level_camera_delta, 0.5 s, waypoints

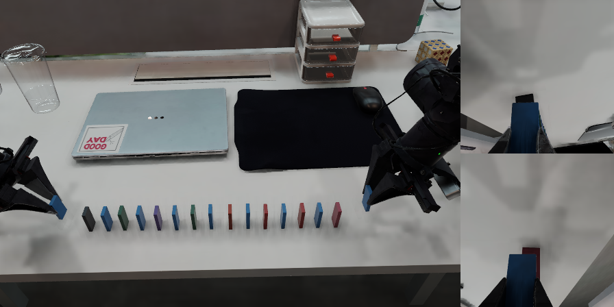R 217 452 390, -43 90 -1, 4 1 -100, 20. L -309 459 388, 57 82 3, 11 -11 99, 20. Camera 520, -2 68 74, 100 3 0

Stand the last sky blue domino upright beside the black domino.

R496517498498503510497 L506512497490489498497
